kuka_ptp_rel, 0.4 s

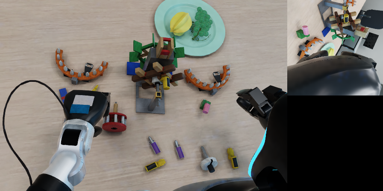R joints -12 -59 28 0 -53 -3 -77, 266 -152 169, 65 60 -47, 14 51 85, 26, tips -34 68 133, -34 99 125, -59 42 53. L joints -2 58 -13 -27 28 19 0, 225 179 99, -6 -41 -91, 93 -35 10, 25, tips 25 67 118, 25 100 120, 54 44 49. Camera 6 210 728, 41 -20 -89, -6 -98 19

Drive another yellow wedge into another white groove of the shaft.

R: PTP_REL {A1 5.51, A2 -1.97, A3 -8.32, A4 2.48, A5 -0.32, A6 -6.23, A7 -2.45}
R: GRIP(32.0)
L: PTP_REL {A1 1.33, A2 0.52, A3 -2.38, A4 -1.20, A5 5.23, A6 -0.67, A7 2.86}
L: GRIP(23.6)
